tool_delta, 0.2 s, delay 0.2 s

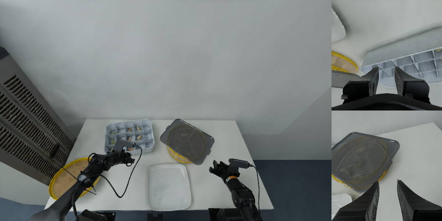R 299 731 314, -4 56 83, 98 17 -7, 27. L -185 743 357, 21 82 53, -95 5 30, 28. Camera 897, 2 73 68, 100 -3 0

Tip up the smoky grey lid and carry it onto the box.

R509499516496491511499 L454473530510508502499
